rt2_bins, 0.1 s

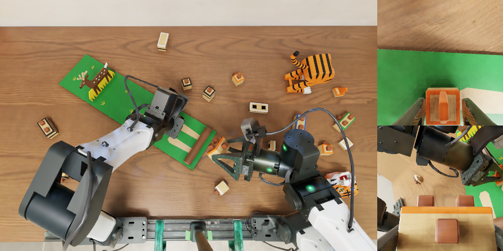R 197 -52 195, 30 91 -30, 68 -42 -60, 64. L 340 77 43, 41 -24 -88, -51 -86 0, 33. Camera 65 33 784, 33 -1 -95, -1 -100 0

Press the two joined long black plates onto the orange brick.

0 128 128 128 129 128 128 192 127 135 141 128 127 132 162
